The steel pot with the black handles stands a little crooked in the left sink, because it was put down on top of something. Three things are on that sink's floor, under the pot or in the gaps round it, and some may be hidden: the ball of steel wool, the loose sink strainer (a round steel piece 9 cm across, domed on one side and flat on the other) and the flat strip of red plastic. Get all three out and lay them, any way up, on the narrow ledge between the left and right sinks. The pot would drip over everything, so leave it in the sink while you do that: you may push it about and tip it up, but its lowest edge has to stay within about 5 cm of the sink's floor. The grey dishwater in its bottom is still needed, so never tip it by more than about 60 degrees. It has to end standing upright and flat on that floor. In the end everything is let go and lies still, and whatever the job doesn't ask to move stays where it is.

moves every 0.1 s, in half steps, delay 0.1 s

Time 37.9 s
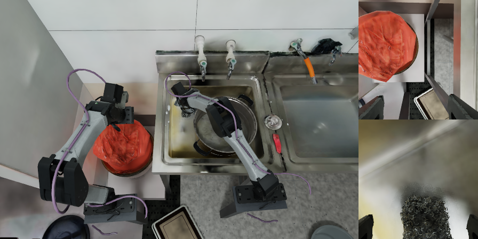C562 R511767414507590543589514456079 L442704362506592540600494499053

R488576479
R494588473494502495500
R505600468493502493500
R513590471493504493500
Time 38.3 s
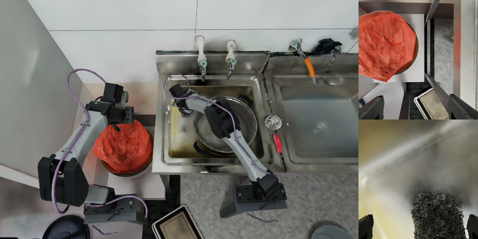C562 R508771413506589545589516457079 L442704362506592540600494499053

R512568481494504495500
R511552485496502496500
R511550485496502496500
R512550483495502493500
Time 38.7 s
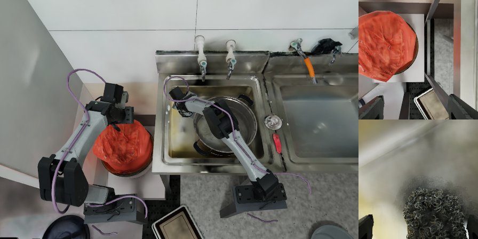C562 R507773413505589545589516457079 L442704362506592540600494499053

R514550481495502493500
R512546483495502493500
R509532487496502496500
R505514494
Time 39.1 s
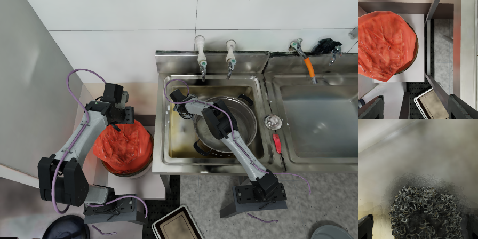C562 R509778411508590543589514456079 L442704362506592540600494499053

R502508496
R502508496
R502508496
R502508496
